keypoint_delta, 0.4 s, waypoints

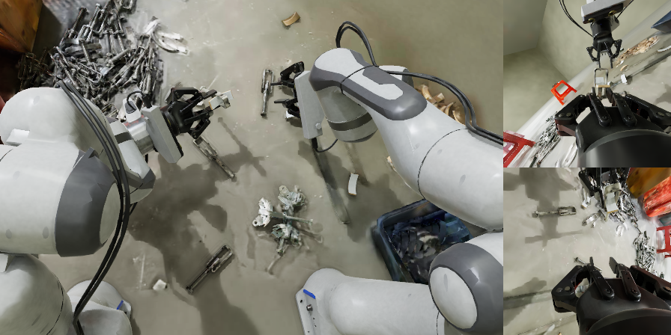R 240 887 406, -53 80 27, -31 -48 82, 42. L 79 890 375, 85 0 53, 41 65 -65, 31. Camera 1047, 19 96 22, 98 -19 0

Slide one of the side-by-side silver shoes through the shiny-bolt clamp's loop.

R570522523491493457501517471 L496502518500478494529516454
